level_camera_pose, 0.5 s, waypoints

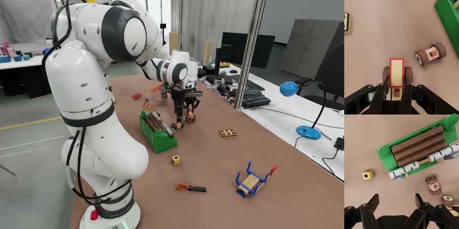R 29 516 796, -2 100 -1, -12 1 99, 84. L 126 632 1036, 1 97 -24, -99 -2 -13, 31. Camera 716, 0 53 85, 100 0 0
R507629449498600499488501599084 L532658509501597476401498487031

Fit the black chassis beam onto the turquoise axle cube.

R507629449498600499488501599083 L530648510499597476401496488000
